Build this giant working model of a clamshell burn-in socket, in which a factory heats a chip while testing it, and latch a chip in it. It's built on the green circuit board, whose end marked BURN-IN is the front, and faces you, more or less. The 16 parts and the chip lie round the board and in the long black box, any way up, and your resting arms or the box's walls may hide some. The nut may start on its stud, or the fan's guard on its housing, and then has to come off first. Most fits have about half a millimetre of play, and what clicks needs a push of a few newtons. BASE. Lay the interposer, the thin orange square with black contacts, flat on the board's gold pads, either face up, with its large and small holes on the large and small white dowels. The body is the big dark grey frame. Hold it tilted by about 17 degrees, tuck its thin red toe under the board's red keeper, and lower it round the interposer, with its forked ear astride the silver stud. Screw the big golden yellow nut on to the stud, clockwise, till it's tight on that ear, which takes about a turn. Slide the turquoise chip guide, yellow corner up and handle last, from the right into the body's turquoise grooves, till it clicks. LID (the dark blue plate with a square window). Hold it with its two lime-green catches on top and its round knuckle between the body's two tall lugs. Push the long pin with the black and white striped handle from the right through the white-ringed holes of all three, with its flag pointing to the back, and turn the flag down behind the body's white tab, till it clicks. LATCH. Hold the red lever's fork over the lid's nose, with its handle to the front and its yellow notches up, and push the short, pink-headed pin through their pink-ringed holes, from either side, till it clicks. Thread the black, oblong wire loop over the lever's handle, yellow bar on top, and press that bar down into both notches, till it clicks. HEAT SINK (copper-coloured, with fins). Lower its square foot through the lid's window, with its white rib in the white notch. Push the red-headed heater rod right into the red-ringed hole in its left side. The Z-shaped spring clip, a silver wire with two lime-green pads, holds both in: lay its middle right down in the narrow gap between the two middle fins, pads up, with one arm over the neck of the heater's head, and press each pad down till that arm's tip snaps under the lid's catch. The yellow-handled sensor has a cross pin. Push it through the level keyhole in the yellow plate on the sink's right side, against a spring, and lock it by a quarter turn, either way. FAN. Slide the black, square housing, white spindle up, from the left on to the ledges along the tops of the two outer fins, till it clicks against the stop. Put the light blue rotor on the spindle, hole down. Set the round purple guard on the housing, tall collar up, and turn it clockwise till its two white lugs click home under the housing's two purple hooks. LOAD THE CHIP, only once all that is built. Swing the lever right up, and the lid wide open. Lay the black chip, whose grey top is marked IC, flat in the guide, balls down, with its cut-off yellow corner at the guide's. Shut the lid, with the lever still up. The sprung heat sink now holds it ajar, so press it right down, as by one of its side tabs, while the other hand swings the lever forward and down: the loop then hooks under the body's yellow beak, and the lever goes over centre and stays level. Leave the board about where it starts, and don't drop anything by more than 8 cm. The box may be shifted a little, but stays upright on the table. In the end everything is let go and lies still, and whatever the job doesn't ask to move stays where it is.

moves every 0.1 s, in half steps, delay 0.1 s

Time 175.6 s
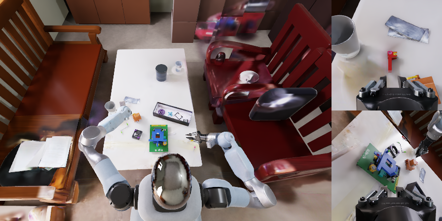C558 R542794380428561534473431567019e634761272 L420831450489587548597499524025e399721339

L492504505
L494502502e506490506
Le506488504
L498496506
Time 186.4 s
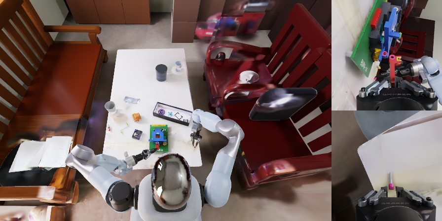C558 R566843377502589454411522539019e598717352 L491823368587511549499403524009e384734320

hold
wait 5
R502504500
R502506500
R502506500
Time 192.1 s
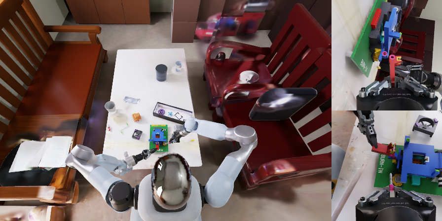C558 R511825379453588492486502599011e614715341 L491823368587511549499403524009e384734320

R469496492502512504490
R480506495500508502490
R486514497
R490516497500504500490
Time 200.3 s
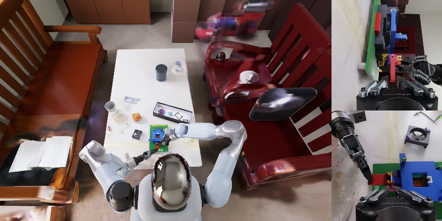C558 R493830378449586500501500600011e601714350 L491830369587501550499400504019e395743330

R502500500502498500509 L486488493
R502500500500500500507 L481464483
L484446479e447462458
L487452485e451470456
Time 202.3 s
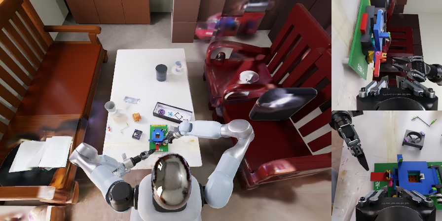C558 R498820378449586500500500600019e606705346 L487821365587501550499400503019e387735324

hold
R516492523502508502500 L479488506503502510500
R530484550502516504500 L457476513504506520500
R535478563504520506500 L444468518504504522500
R535480567504520506500 L446468518506504523500
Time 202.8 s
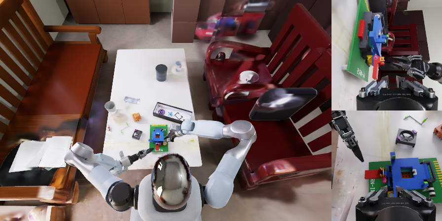C558 R503818385447585505509499600019e609705344 L481817367588510547511401501019e382726320

R535486569504520506500 L447468514506506525500
R535488569504520506500 L446468518506506525500e464432439
R537494567504522504500 L446464520506504523500e465440431
R539498567504522504500 L444464520506504523500
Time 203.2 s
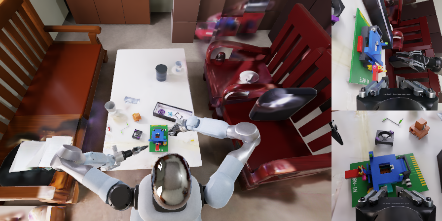C558 R509816397445583514521498598019e613706341 L471813369587523544527404497019e376713311

R537500565502520506500e519528487 L446464518506506523500
R539504567504520506500e517532489 L446464520506504523500
R541508569504522504500 L444466520506504523500
R539508565502522506500 L446466518506506523500
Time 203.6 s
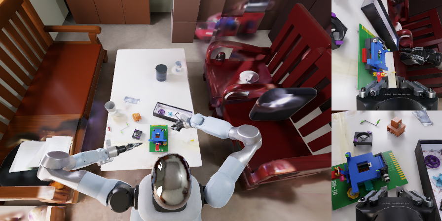C558 R517816409445580523535497594019e616710339 L460807372584536541542410492019e372703298

R539510567504520506500 L446466520506504525500e487478433
R543516567504520504500 L446464520506504525500e489480435
R539516563502520504500 L448462522508504521500
R539516565504520504500e502538498 L446464522508506523500
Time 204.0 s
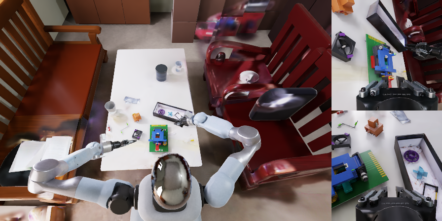C558 R526819423446578533549497587019e617715338 L449800376578550539558420486019e370695286

R539520565504520504500e502542498 L442468518506506525500
R541524561502522504500 L440468520506506525500
R539526563504520504500 L463484511503502514500
R536526561504518506500 L486494505
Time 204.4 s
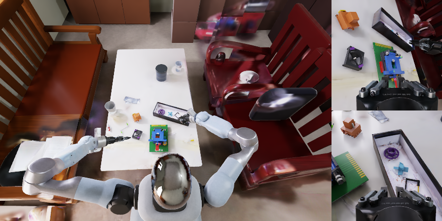C558 R532823434449575541560497580019e616720339 L440795378572559538568429481019e372687285

R536528555502518504500 L496502498
R525518538502512502500
R518514531502510502500e494526502
R518518531502510502500
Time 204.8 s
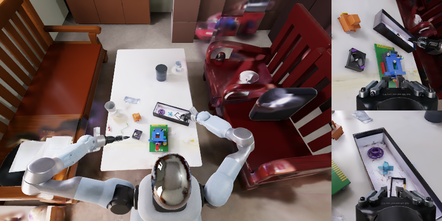C558 R537827443451573547567498574019e614725340 L439794379571559538569430481019e373686284

R516520527502508502500
R514514523502506502500
R513510519500506502500
R509508515500506502500
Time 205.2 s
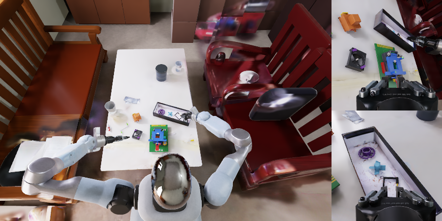C558 R540830448452572550571498570019e613729341 L439795379571559538569430481019e373686284

R505508512
R505508512502504502500
R507506513
R507506513500504500500
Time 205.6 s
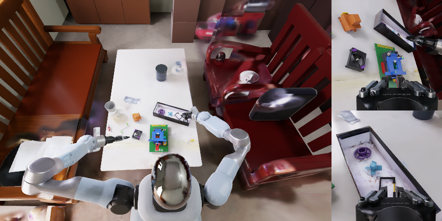C558 R541832450453572551573499568019e611731341 L439795379571559538569430481019e373686284

R505504512
R504502506
R504502502
hold
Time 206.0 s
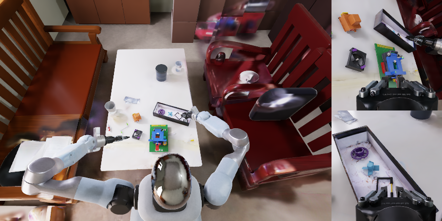C558 R542833451454572552574499568019e610732342 L439795379571559538569430481019e373686284

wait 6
R489516513502500502500
R482528525
R480532523
R490522523502500500500
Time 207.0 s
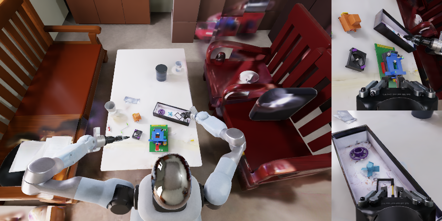C558 R539837454453571552573499568019e607734344 L439795379571559538569430481019e373686284

R493518519
R497512512
R495508510
R493506510
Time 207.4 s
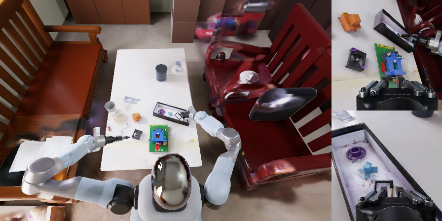C558 R537840457453571553574499568019e602738346 L439795379571559538569430481019e373686284

R491508507
R493506508
R493506508
R491506507
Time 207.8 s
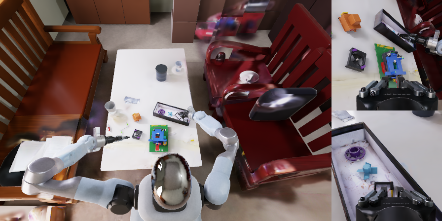C558 R536841458453571553573499568019e600739347 L439795379571559538569430481019e373686284

R493506508
R496504504
hold
hold
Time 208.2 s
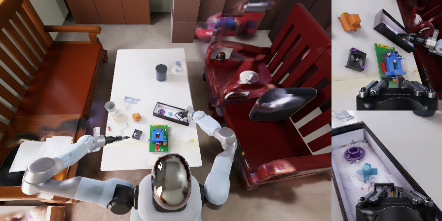C558 R535843459453571552573499568019e598740348 L439795379571559538569430481019e373686284

hold
R500500502
R502504502
R502506500
R502506500
R500508500
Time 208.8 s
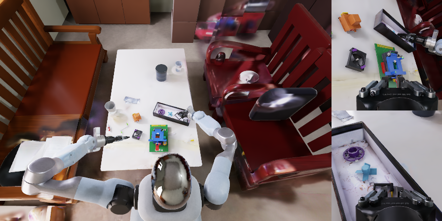C558 R535843460453570553574499568019e597740348 L439795379571559538569430481019e373686284

R500500500
R500500500
hold
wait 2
R500502498500500500480
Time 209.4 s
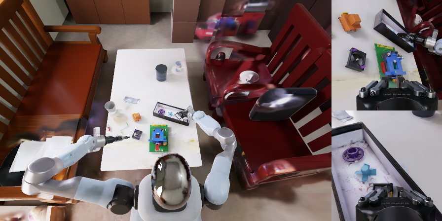C558 R535843460452570553574499568019e597741348 L439795379571559538569430481019e373686284

R500500498500500500480
R500500500500500500489
R500500500500500500493
R500500500500500500493
